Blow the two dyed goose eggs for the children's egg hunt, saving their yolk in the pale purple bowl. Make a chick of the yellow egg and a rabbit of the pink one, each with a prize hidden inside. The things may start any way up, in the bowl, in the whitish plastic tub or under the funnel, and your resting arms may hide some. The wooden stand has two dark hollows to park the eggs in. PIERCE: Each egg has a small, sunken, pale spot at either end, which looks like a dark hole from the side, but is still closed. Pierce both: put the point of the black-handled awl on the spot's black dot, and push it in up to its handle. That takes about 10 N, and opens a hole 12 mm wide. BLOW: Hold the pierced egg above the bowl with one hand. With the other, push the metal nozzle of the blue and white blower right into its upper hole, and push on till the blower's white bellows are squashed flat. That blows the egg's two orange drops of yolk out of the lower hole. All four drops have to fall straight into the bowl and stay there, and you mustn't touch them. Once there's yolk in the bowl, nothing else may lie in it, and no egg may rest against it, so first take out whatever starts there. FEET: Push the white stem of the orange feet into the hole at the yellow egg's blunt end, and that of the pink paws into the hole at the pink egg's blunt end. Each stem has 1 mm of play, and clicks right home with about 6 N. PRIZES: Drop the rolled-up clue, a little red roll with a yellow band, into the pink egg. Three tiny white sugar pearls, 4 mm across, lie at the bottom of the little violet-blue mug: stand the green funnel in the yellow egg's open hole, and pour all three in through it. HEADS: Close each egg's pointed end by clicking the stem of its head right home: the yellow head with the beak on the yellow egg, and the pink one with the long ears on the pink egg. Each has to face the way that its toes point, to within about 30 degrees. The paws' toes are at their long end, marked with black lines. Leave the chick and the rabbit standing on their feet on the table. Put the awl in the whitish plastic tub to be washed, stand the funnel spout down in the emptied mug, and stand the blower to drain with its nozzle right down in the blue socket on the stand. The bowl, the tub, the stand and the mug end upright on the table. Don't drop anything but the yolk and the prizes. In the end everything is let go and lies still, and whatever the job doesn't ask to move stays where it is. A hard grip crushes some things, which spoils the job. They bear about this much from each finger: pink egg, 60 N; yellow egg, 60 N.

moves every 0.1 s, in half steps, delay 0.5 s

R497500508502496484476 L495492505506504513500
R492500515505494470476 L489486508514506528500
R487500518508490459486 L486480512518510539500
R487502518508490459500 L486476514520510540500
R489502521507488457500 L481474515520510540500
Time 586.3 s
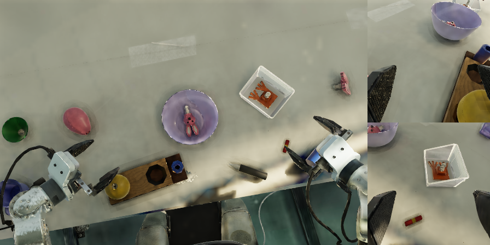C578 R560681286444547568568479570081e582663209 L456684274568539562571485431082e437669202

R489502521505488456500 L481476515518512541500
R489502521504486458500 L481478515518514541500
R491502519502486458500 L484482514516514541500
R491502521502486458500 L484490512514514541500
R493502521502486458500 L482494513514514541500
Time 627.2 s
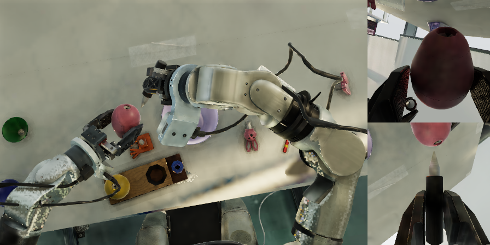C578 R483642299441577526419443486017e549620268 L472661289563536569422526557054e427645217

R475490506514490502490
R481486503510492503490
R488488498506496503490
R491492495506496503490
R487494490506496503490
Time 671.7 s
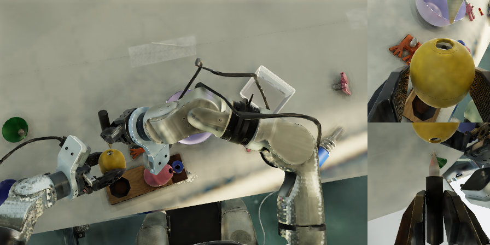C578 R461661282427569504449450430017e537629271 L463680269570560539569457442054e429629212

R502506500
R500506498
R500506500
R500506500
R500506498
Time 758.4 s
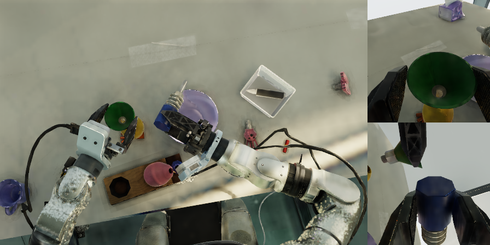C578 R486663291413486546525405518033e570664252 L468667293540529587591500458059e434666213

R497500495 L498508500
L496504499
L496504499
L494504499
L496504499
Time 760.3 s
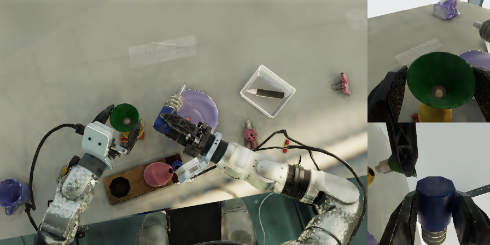C578 R486664289412485546525405518033e569665251 L469670293543528586589501455059e435667213

L503508509480498509490
L503510507480500509490
L503522505474500510490
L503522507472500512490
L503518505476502509490
L500520498483500504490
L499514496492500501490
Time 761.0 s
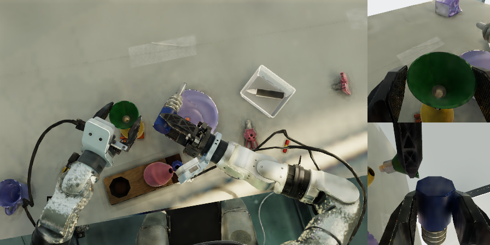C578 R486664289412485546525405518033e569665251 L470669295541535584590502455059e434665217

L498504500
hold
hold
hold
hold
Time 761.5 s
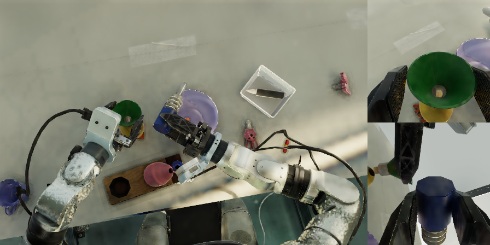C578 R486664289412485546525405518033e569665251 L470672295539547579589501455059e434662222

hold
hold
hold
L502500498
L502502498
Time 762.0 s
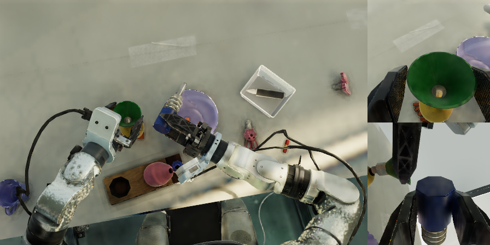C578 R486664289412485546525405518033e569665251 L470673295540548579589500455059e434662222

L502504498
L505506497
L503508496
L502508498
L500506498502500498490
L500506498505500497490
L499506496511500494490
L499506494515500492490
L497504493522500491490
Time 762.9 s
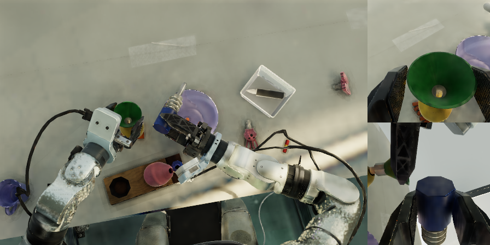C578 R486664289412485546525405518033e569665251 L470673295540548578589500455059e434663221

L497500493524500491490
L499500496517500495490
L498500498508500499490
hold
hold
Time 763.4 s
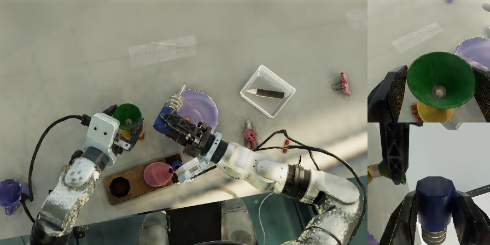C578 R486664289412485546525405518033e569665251 L470675294542538582589499455059e434665217

hold
R512492500486492502490 L500502498500500500516
R526484502473484506490 L500502498500500500516
R536474503462480508490 L502502500498500500513
R534468503460480512490 L502500500
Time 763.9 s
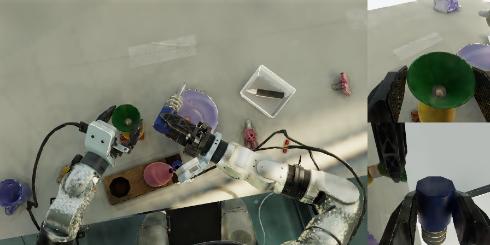C578 R486664289412485546525405518033e570664251 L470674294543531585589500455059e436668213

R536468503458480512490 L494496485
R536466503456480511490 L487492468
R538466504456480509490 L482480457
R538464504456482509490 L483470455
R538464506458482510490 L475460454504498499500
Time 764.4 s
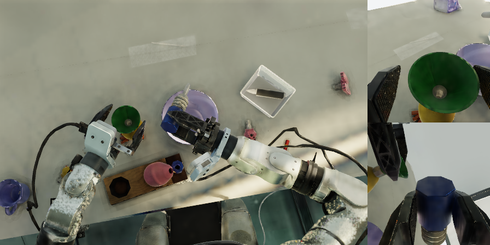C578 R491662290408492539523410537033e574659251 L469674294543531585589500455073e435667212

R539464508458484510490 L467452452504496499500
R539464508460486510490 L456448455504492499508
R537466508462486508490 L446450455502488498508
R529470508471490508490 L454460467502488498505
R529470510473492506490 L451470466502486498500
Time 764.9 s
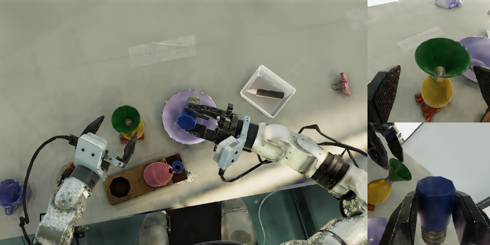C578 R499657289403500526518428567033e579652249 L464673285541534585590500456073e434664204

R531472509473492504490 L443482463502486498500
R531474511473492504490 L435490460500484500500
R531474511473492504490 L431490461502482500500
R531472511471492504490 L425494458502480502500
R531472511471494502490 L425496458502480500500
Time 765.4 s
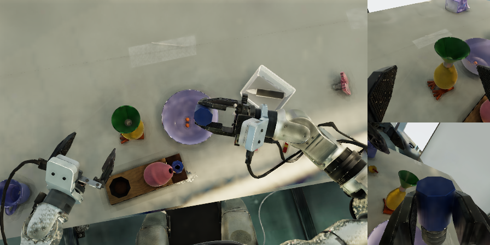C578 R505653289401502514511449585033e580647249 L454664277534532589593500464080e435659192

R531472511471492502490 L426498456502482502500
R533474509471492502490e500494500 L424498456502482500500
R533474511471494504490 L424500454500480500500
R525478510481498503490 L424500454500480500500
R513484508491500505490 L424502454500480500500
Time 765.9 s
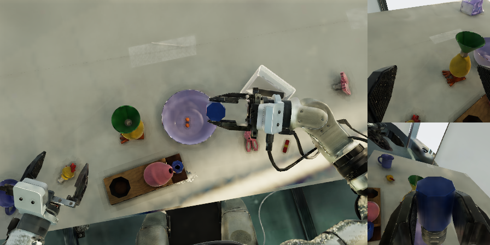C578 R510649290400505505503468595033e581644249 L439663267523531592597499476080e439658183

R509486507 L426502454500480500500
R507486507 L426510452500480500500
R507486505 L424518452500480500500
R505486505 L437518460500484500500
R505486505 L451538466500486500500
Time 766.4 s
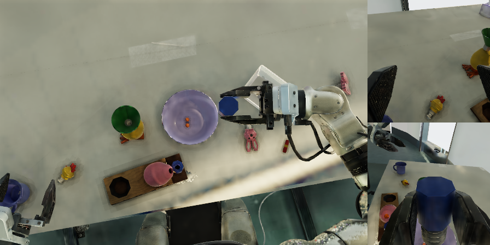C578 R514647290400506498497485599033e581643249 L424662259510529595599499489080e443658178

R505486505 L460558470500488500500
R505488507 L469560475498492500500
R505488507 L478566483496494499500
R505488507 L484574485
R507488507 L486578486498496500500
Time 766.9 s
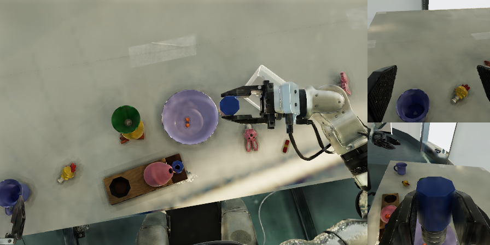C578 R514647290400505497497485599033e581643249 L410665251499526596600499502080e445660177

R507488507 L490556486
R507488507 L494548487
R505488505 L496542489496498499500
R505488505 L496542489
R505490505 L496536489
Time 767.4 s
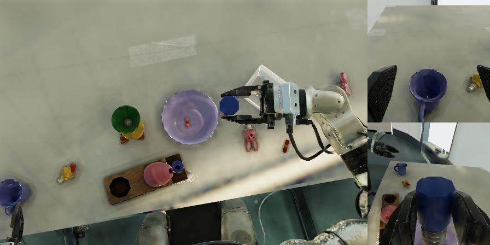C578 R514647290400505497497485599033e581643249 L405679248494525597600499507080e447666180

R505490505 L498530490
R505492505 L497526491496498499500
R505492505 L499524492
R505492505 L499522492
R505492505 L499522492
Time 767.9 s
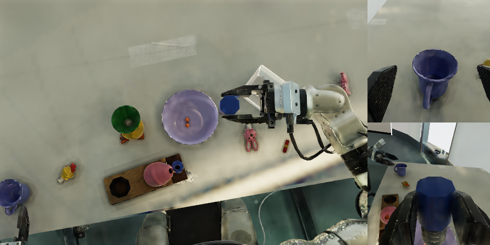C578 R514646291400505498497485599033e581643249 L404687247493525597600499508080e448670183

R505492505 L499520492
R504494503 L501514494
R502496502 L501508494
L503506494
L503504494
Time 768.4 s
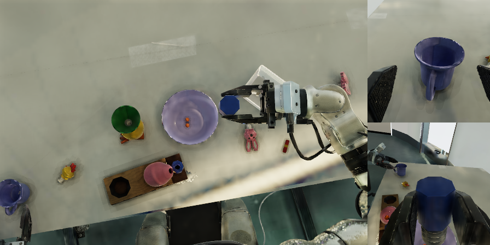C578 R515646291400504498497485599033e581643249 L403692246492525596600500509080e448671185

L503504494
L503504494
L503504494
L503504494
L503504494
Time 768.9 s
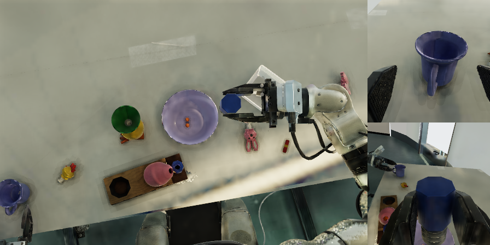C578 R515645291400504499498485599033e581643249 L403693246492526596600500509080e448672185

L501504494
L501502496
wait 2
L502516510500492500489
L507530523500486500489
L507524521500490502493
L504516525
L500514528500496502500
L499514520
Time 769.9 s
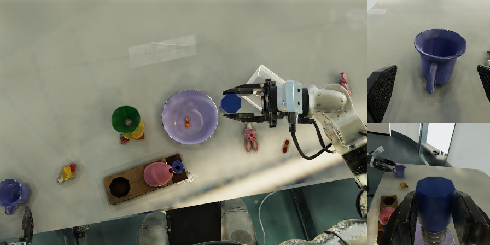C578 R515645291400504499498485599033e581643249 L403694246491526596599499510076e449672186

L499512518
L497512518
L497510520
L498506514
L498504512
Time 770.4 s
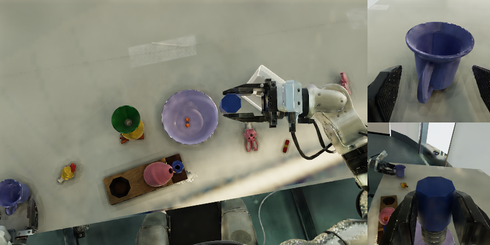C578 R515645291400504499498485599033e581643249 L404698252485525596599499516070e450675188

L498504514
L497502518
L497504518
L498504514
L499502508
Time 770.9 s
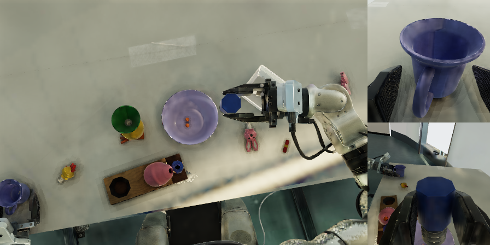C578 R515645291400504499498485599033e581643249 L403700254484527595599499517070e450676191

hold
L500498502500502502460
L500498502500502502460
L500498502500500500460
L499498504500500500460
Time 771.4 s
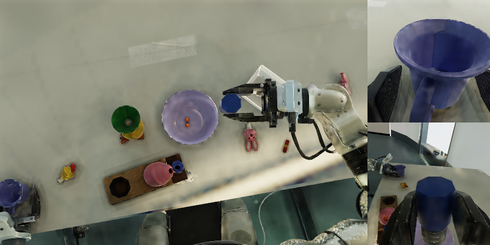C578 R515645291400504499498485599033e581643249 L403701257484527595599499517070e449676192

L501498504500502500460
L501498504500502500460
hold
hold
hold
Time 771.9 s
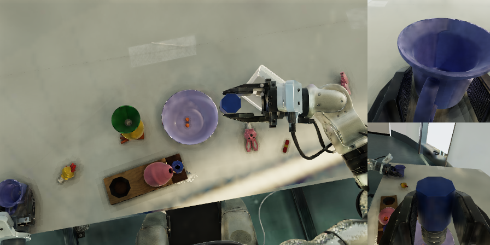C578 R515645291400504499498485599033e581643249 L403701257484527595599499517048e449676193

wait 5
L504478503498502502490
L507456507497504504490
L519442521497512510490
L527444533496516512490
L540452545493524517490
L549460550491530519490
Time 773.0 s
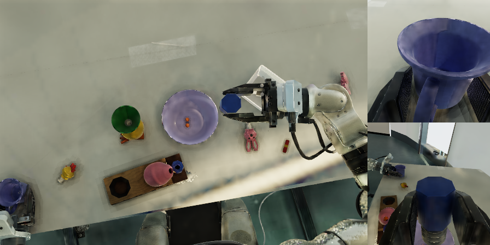C578 R515645291400504499498485599033e581643249 L403701257485527595599499515048e448676192

L553466553488534523490
L553470553490536525490
L553470553492536523490
L553472553492536523490
L553470553494536523490
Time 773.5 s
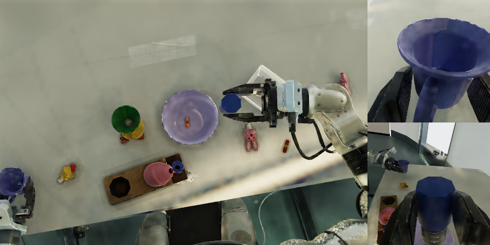C578 R515645291400504499498485599033e581643249 L410690264497532595599510500048e444672190

L553472551497538522490
L553472551499538522490
L551472550499538520490
L549472552501538520490
L549474552501538520490
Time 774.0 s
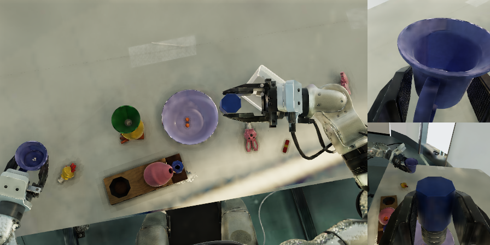C578 R515645291400504499498485599033e581643249 L421682277517539590591528471048e438667197

L549474550503540519490
L547474550505540519490
L547474550507540517490
L547476550507538517490
L547478550508538515490
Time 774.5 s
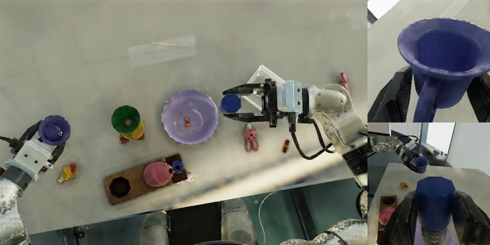C578 R515645291400504499498485599033e581643249 L434675289538543582572542445048e433662210

L544480545508536513490
L530488531507526509490
L527492520507520507490
L530490517507518505490
L533484519510520503490
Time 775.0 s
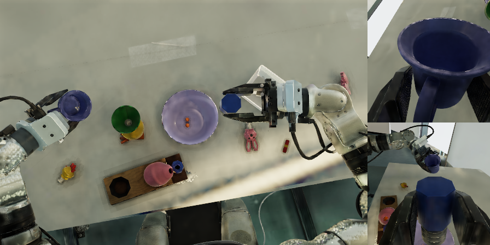C578 R515645291400504499498485599033e581643249 L445668301556545570545554429048e433658226

L524486516508514503490
L519492505506508501490
L520494499504506501490
L525490498506506499490
L524484500506504499490
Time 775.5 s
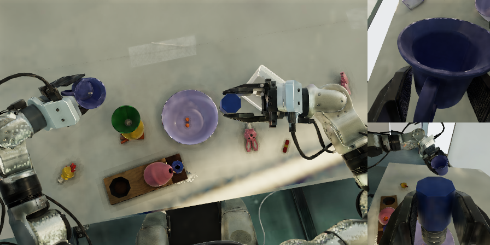C578 R515645291400504499498485599033e581643249 L452666306565546561529559425048e437656236

L524486500507504497490
L522482499507504497490
L516482500507504497490
L512482502507502497490
L507482505507502497490
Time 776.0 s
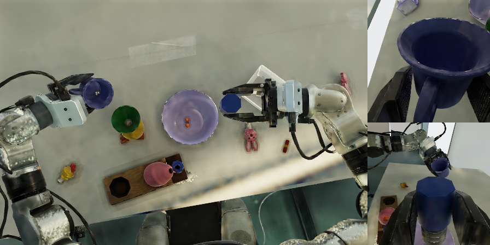C578 R515645291400504499498485599033e581643249 L455668306566547558525560424048e438656238

L507482505505502497490
L507482507505502495490
L507482505505502495490
L507480505507502495490
L509480505507502497490
